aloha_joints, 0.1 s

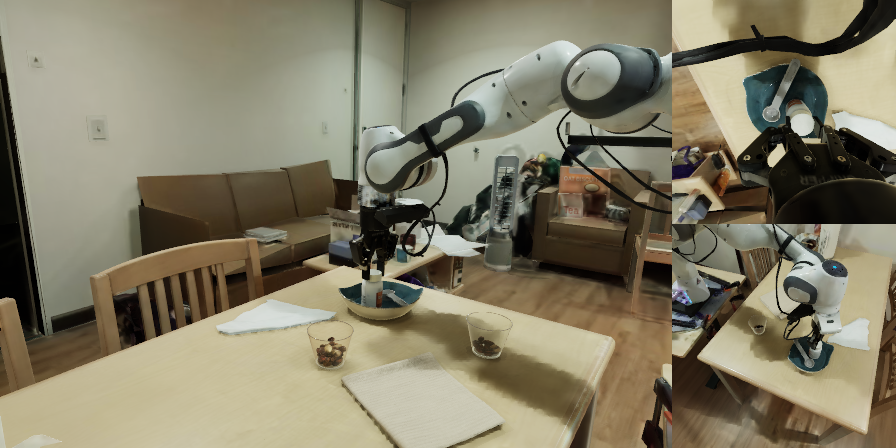R joints -24 49 15 -75 -13 123 13, 729 -169 93, 1 0 -100, 32 95 0, 43. Camera 231 750 459, 54 -81 -23, -83 -55 1
[-0.413, 0.860, 0.259, -1.309, -0.227, 2.151, 0.226, 0.49]

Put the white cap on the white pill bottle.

[-0.411, 0.858, 0.255, -1.316, -0.230, 2.154, 0.228, 0.12]
